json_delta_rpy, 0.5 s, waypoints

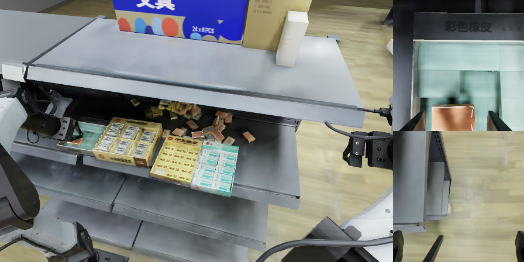R 277 -399 187, 51 -2 -86, -2 -100 1, 98. L 295 403 51, 52 1 -86, 4 -100 1, 50. Camera -76 -99 557, 68 16 -72, 23 -97 0

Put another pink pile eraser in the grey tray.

{"right": {"position": {"x": 0.0, "y": 0.1, "z": 0.0}}, "left": {"position": {"x": 22.4, "y": -58.7, "z": 51.3}, "rotation": {"roll": 1.5, "pitch": -29.2, "yaw": -9.4}}}
